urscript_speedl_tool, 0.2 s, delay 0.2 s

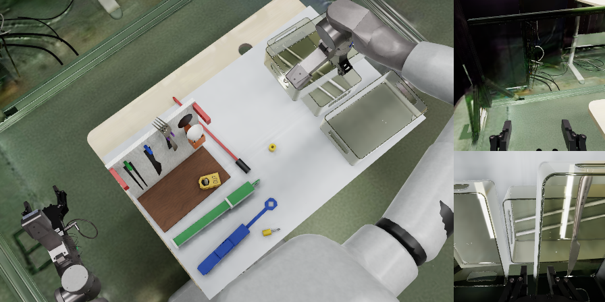R 293 1044 572, 23 96 15, -55 0 83, 28. L -463 1087 224, -51 27 81, 85 3 53, 70. Camera 1206, 0 95 31, 100 0 0

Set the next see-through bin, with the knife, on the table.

speedl(in_tool([0.007, 0.002, 0.020, 0.00, 0.00, 0.00]), a=5) # right
rq_move(154) # right
speedl(in_tool([0.000, 0.000, 0.000, 0.00, 0.00, 0.00]), a=5) # left
rq_move(0) # left
